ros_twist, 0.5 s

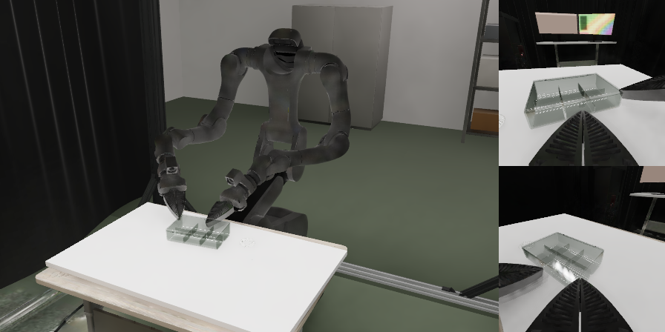R 421 -74 43, 60 63 -50, 72 -69 0, 0. L 384 28 23, 92 -16 -35, -17 -98 0, 0. Camera 1698 906 809, -82 -45 -34, -48 88 0

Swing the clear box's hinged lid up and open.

right_twist: {linear: {x: 0.000, y: 0.002, z: 0.000}, angular: {x: 0.00, y: 0.00, z: 0.00}}
right_gripper: {position: 0.000}
left_twist: {linear: {x: 0.004, y: 0.002, z: 0.048}, angular: {x: 0.00, y: 0.00, z: 0.00}}
left_gripper: {position: 0.000}
